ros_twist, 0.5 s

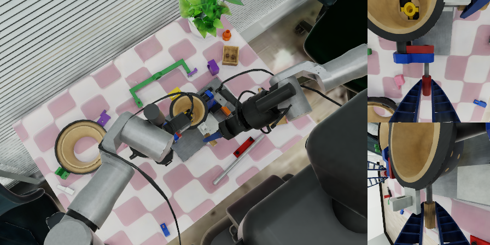R 280 19 84, 22 69 -69, 4 -71 -70, 18. L 340 154 116, 1 -13 -99, -100 -9 0, 15. Camera 153 208 1120, 20 -15 -97, -59 -81 0

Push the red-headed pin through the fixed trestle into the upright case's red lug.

right_twist: {linear: {x: 0.000, y: -0.001, z: 0.001}, angular: {x: 0.00, y: 0.00, z: 0.00}}
right_gripper: {position: 0.000}
left_twist: {linear: {x: 0.001, y: -0.014, z: -0.001}, angular: {x: 0.00, y: 0.00, z: 0.00}}
left_gripper: {position: 0.000}
